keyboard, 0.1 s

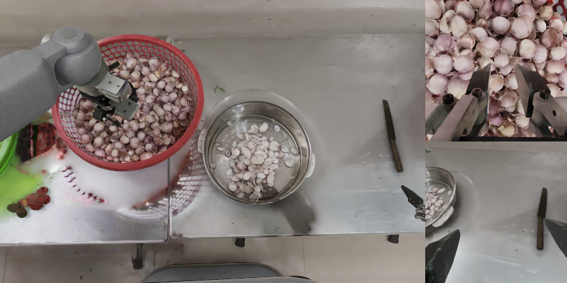R 453 829 191, -33 59 74, 92 3 39, 88. L -230 922 363, 10 99 -5, -46 0 -89, 25. Camera 1040, 0 95 32, 100 0 0

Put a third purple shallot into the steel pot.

L> f3 x1
